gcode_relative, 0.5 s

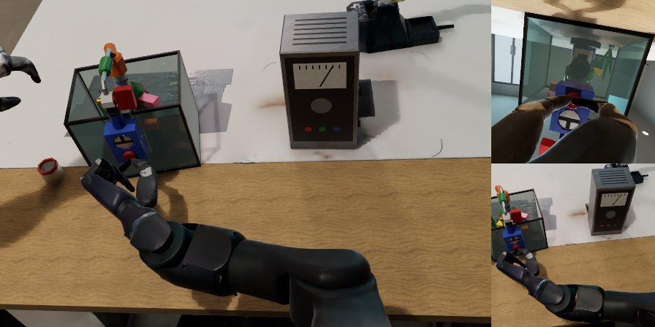R 486 190 101, 97 15 -20, -19 96 -18, 0, tips -19 84 178, -21 115 185, -26 87 129, -44 91 126, -64 96 121. L 479 301 258, 36 -27 -89, 57 -69 44, 34, tips 10 94 158, 9 158 163, 19 114 109, 37 109 105, 54 114 103. Camera 12 -189 710, 60 23 -76, 19 -97 -14

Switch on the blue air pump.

T1 G91 G1 X6.9 Y1.7 Z-0.6
T2 G91 G1 X0.0 Y0.0 Z0.0 A0.0 B0.0 C0.0 S39.6
